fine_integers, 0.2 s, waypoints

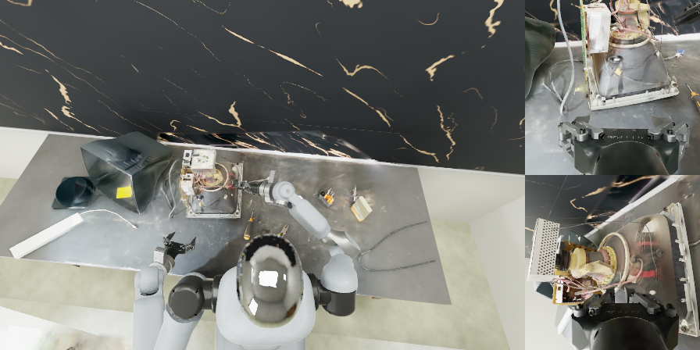R 514 126 231, 40 75 -53, 2 -58 -81, 16. L 296 353 160, 78 -20 -60, -25 -97 -1, 102. Camera -88 29 1347, 51 -3 -86, -3 -100 2
51447,12586,23143,-21524,2088,-4578,1627,29629,35316,15970,26918,-3469,13554,10180

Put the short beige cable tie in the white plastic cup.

52929,15061,21014,-21636,2111,-4584,1573,29629,35316,15970,26918,-3469,13554,10180
